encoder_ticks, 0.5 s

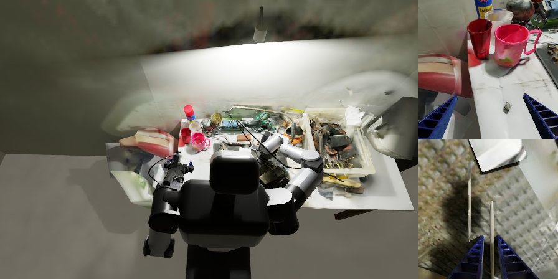R joints -65 -57 82 -79 -80 57 -103, 391 -283 19, 5 5 -100, 81 -59 1, 22. L joints 26 12 -5 -134 12 45 95, 345 230 124, 82 -10 -56, -14 -99 -3, 103. Camera -164 38 1369, 47 2 -88, 3 -100 -1
1312,1397,2984,1151,1138,2692,872,22,2339,2183,1994,519,2189,2561,3125,103

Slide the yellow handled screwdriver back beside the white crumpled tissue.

1313,1401,2984,1155,1142,2691,873,22,2339,2183,1994,519,2189,2561,3125,103
